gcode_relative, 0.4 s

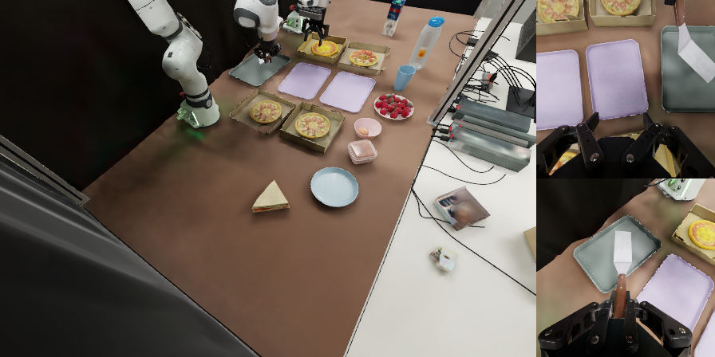R 136 -140 164, -25 28 -92, 72 70 2, 23. L 266 107 160, -3 -20 -98, -100 8 1, 87. Camera 847 -1127 867, -35 43 -83, 83 55 -7

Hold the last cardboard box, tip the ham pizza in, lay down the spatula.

T1 G91 G1 X-11.5 Y1.9 Z-34.7 A1.0 B1.2 C0.2 S0.4
T2 G91 G1 X-0.1 Y0.0 Z0.5 A0.0 B0.0 C0.0 S87.1
